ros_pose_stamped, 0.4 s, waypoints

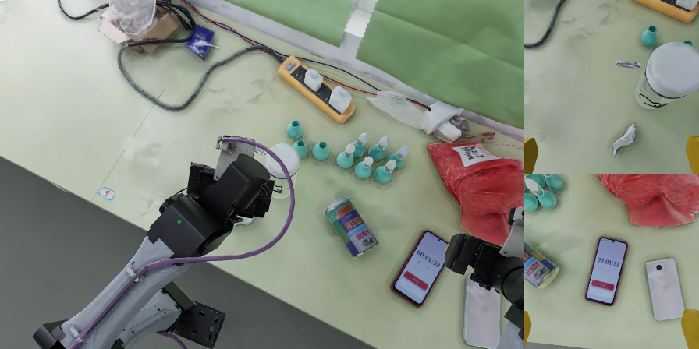R 279 -273 292, 45 3 -89, 1 -100 -2, 93. L 267 182 262, 63 14 -77, 15 -99 -5, 93. Camera 36 39 1049, 31 12 -94, 36 -93 0
right_pose: {position: {x: 0.2786, y: -0.2733, z: 0.2922}, orientation: {x: -0.973, y: -0.001, z: -0.232, w: 0.013}}
right_gripper: {position: 0.0930}
left_pose: {position: {x: 0.2670, y: 0.1824, z: 0.2622}, orientation: {x: -0.938, y: -0.063, z: -0.338, w: 0.050}}
left_gripper: {position: 0.0930}

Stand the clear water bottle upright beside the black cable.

left_pose: {position: {x: 0.2835, y: 0.0892, z: 0.2221}, orientation: {x: -0.870, y: -0.156, z: -0.463, w: 0.064}}
